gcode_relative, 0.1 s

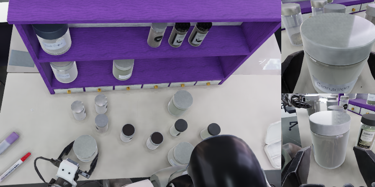R 95 -119 72, 39 91 -17, 92 -39 1, 56. L 163 255 60, 83 -53 -18, -53 -85 1, 81. Camera 13 201 859, 38 -17 -91, -12 -98 13

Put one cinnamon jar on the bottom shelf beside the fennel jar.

T1 G91 G1 X0.0 Y0.0 Z0.0 A0.0 B0.0 C0.0 S56.1
T2 G91 G1 X0.2 Y-0.7 Z-0.3 A0.0 B0.0 C0.0 S81.2
